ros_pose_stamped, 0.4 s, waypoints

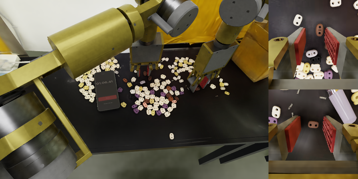R 533 -117 20, -3 -1 -100, 33 -94 0, 33. L 596 74 26, 18 -5 -98, 2 -100 5, 28. Camera 207 141 559, 51 -5 -86, -5 -100 2
right_pose: {position: {x: 0.5334, y: -0.1175, z: 0.0199}, orientation: {x: 0.986, y: 0.167, z: -0.016, w: 0.003}}
right_gripper: {position: 0.0330}
left_pose: {position: {x: 0.5962, y: 0.0738, z: 0.0260}, orientation: {x: 0.995, y: 0.012, z: 0.092, w: 0.024}}
left_gripper: {position: 0.0278}

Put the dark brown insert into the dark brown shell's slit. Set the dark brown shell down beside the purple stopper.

right_pose: {position: {x: 0.5366, y: -0.1186, z: 0.0211}, orientation: {x: 0.986, y: 0.163, z: -0.013, w: 0.008}}
right_gripper: {position: 0.0340}
left_pose: {position: {x: 0.6047, y: 0.0688, z: 0.0269}, orientation: {x: 0.994, y: -0.001, z: 0.104, w: 0.023}}
left_gripper: {position: 0.0290}
